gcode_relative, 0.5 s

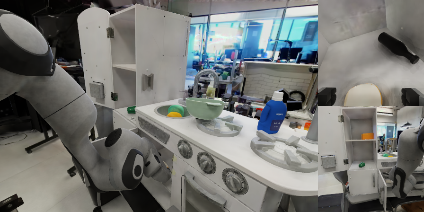R 709 25 44, 71 -20 -67, -45 -87 -22, 77. Camera 245 -278 484, 77 55 -32, 59 -81 3

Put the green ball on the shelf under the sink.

G91 G1 X-75.6 Y-6.8 Z22.5 A-1.6 B7.8 C-5.0 S77.8
